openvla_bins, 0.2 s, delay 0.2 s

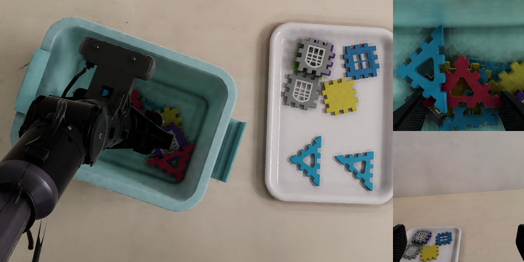R 348 116 523, -8 -98 16, 98 -5 18, 100. L -100 -18 701, 10 -8 99, 95 31 -7, 67. Camera 729, 7 -5 -100

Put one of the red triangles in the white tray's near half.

128 128 128 128 128 128 255 141 128 96 129 128 121 153
